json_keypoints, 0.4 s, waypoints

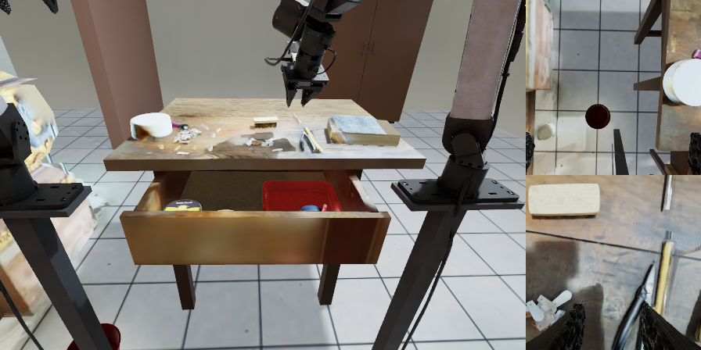R 285 -130 102, 42 11 -90, 15 -99 -5, 38. L 270 442 299, 44 -1 -90, -1 -100 1, 94. Camera -411 -3 286, 86 -6 -50, -5 -100 2
{"right": {"points": [234.7, -143.0, 210.5, 280.3, -101.7, 103.5, 288.9, -158.8, 100.8]}, "left": {"points": [216.8, 443.3, 406.6, 269.1, 385.0, 299.3, 270.0, 498.9, 298.3]}}

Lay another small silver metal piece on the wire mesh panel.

{"right": {"points": [215.2, 19.4, 200.6, 261.3, 59.6, 93.3, 273.3, 2.6, 92.9]}, "left": {"points": [216.7, 443.2, 406.7, 269.0, 384.8, 299.4, 269.9, 498.8, 298.4]}}
